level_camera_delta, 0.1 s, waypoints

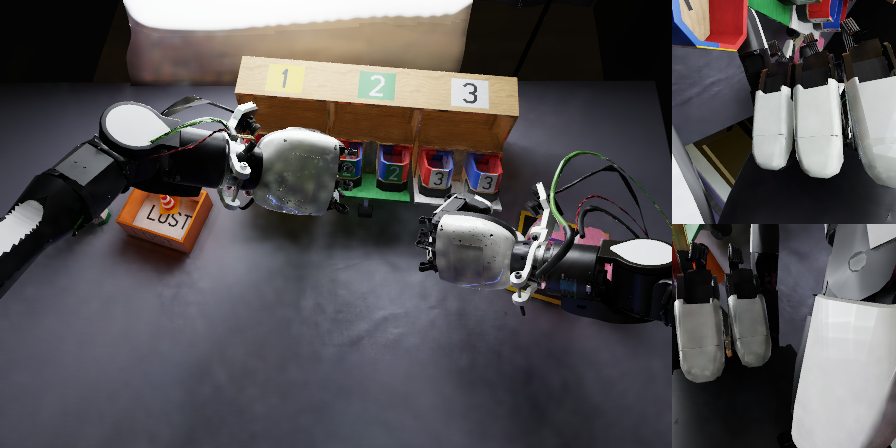R 175 657 285, 2 96 26, 100 0 -7, 44, tips 39 106 69, 43 37 75, 22 73 5, 37 71 -9, 48 71 -25. L -46 608 332, -1 100 -7, 99 0 -10, 37, tips 44 -103 71, 44 -39 74, 22 -72 11, 34 -72 -3, 47 -70 -18. Camera 726, 0 92 40, 100 0 0

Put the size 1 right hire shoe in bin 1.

R494522520499498501505t500499500i500501500r500500500 L500520535501499500483
